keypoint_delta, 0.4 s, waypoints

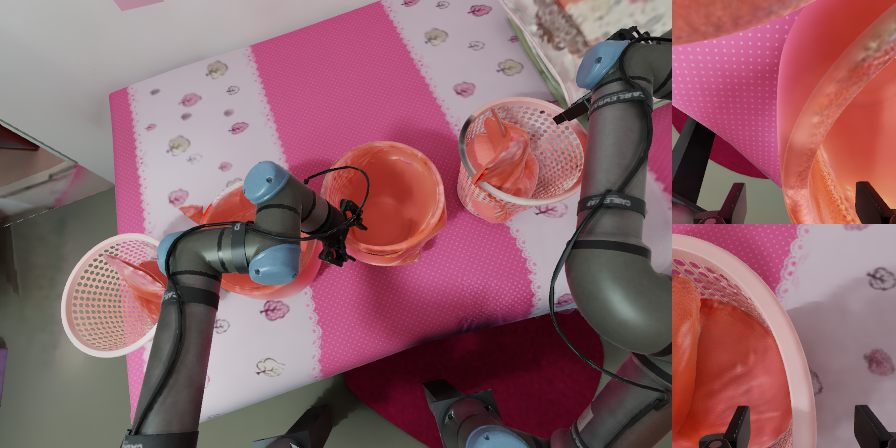R 487 718 512, -32 93 15, 78 18 60, 70. L -39 719 196, 43 90 -10, 38 -8 92, 73. Camera 988, -12 94 32, 99 12 0

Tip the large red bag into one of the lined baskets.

R499508498525505521474493483 L500510501489502471511496524
